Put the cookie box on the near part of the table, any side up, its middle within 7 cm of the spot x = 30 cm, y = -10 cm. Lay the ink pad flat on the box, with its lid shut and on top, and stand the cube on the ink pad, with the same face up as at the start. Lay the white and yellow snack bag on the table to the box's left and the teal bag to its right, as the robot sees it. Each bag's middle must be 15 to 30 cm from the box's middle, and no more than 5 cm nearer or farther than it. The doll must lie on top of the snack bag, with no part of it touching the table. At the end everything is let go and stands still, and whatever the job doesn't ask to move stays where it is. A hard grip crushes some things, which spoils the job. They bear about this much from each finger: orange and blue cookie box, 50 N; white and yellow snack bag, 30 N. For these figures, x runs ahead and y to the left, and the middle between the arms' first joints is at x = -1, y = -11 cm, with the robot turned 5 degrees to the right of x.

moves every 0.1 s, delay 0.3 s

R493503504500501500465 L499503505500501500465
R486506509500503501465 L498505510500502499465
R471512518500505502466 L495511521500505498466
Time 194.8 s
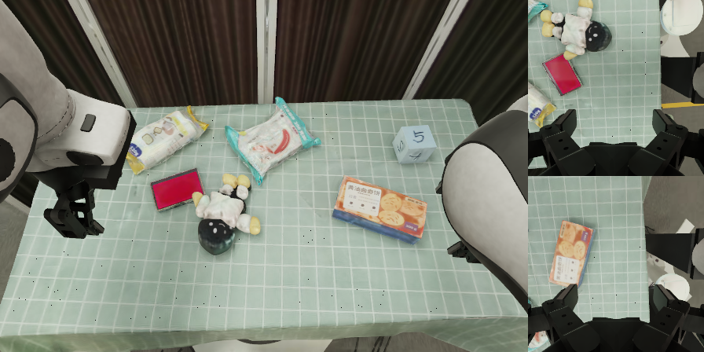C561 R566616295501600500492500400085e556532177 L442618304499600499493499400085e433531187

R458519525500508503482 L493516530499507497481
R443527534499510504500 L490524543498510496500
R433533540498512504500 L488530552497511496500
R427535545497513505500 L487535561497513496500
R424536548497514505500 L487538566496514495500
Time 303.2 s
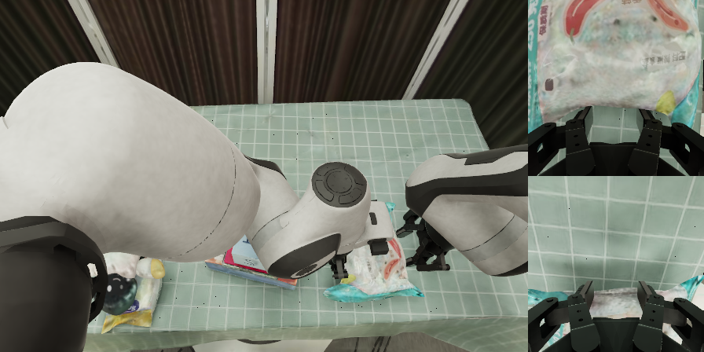C561 R574679303473596499504500400050e566527238 L538680301516599500505499400050e458538262

R492515502 L520513507501499496500
R492515502 L520513507501499496500
R492514502 L520513507501499496500
R492514502 L519513507501499495500
R491512502 L519511507501499495500
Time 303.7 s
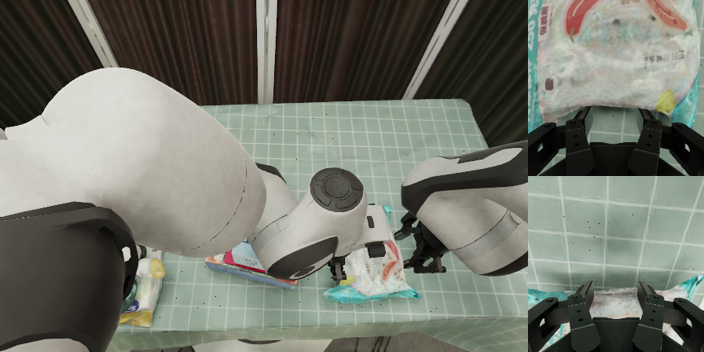C561 R575683304472596499504500400050e567529243 L538684301516599500505499400050e460540265

R491509502 L519508507501499495500
R491506502 L519506507501499496500
R491504502 L519504507502499496500
R491503502 L519503507502499496500
R492503501 L519503507502499496500
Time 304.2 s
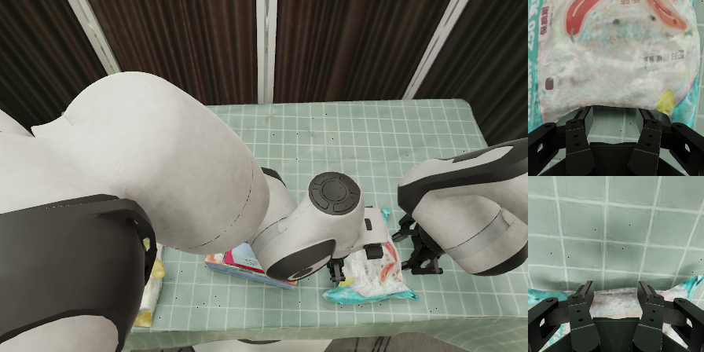C561 R575686304473596499504500400050e568530246 L538687301517599500505499400050e461542266

R492503500 L519502505501500496500
R492503499 L518502505501500496500
R492502499 L518502505501500496500
R492502499 L518502504501500496500
R499501500500499501535 L509501503501499496535
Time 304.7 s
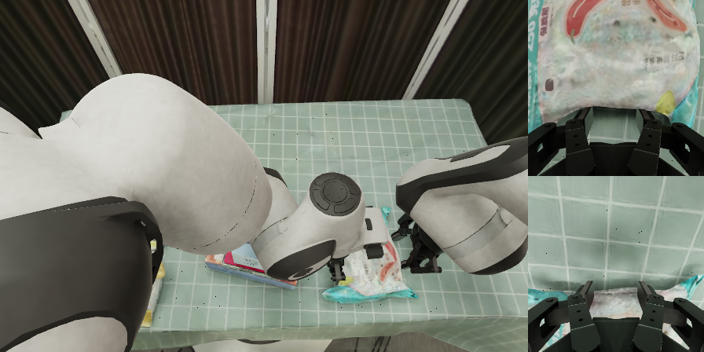C561 R574687304473596499505500400050e568531247 L539687301517599501505500400050e462542266

R506500500499499501535 L499501502500499496535
R512500500499499501533 L491500500500499496534
R516500498499499501521 L485499499501500496522
R518499497499499501509 L482497498500500497509
R519498496 L482496498
R515494496 L485485500
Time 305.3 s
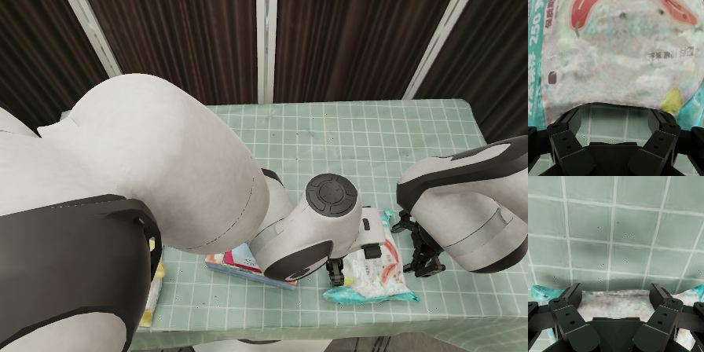C561 R575687305473596500505501400081e568531247 L538688301518598501506500400080e461542267

R511490495498499500500 L489475501
R506483494498498498500 L486457502
R504476493498499497500 L480444502
R500466492498500496500 L461434503502501503500
R498458491499500495500 L446431504503501505500
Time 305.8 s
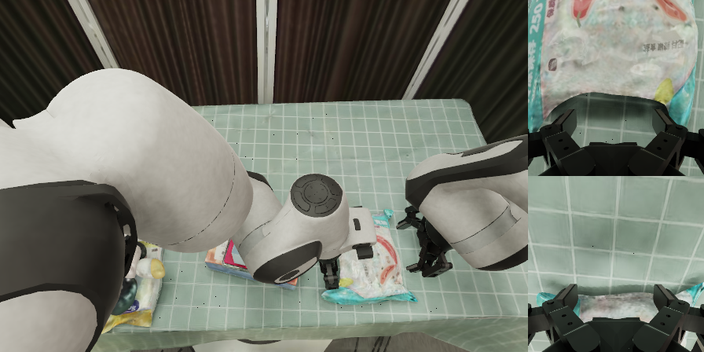C561 R578686306472596500505501400085e569531246 L536686300521598500507498400085e457540266

R498465488499500496500 L446449503504501506500
R496460485499501495500 L432459503504501509500
R499471483498501496500 L444476500504501508500
R498465483498501495500 L437471501503501507500
R496458483498501493500 L428466503503501507500
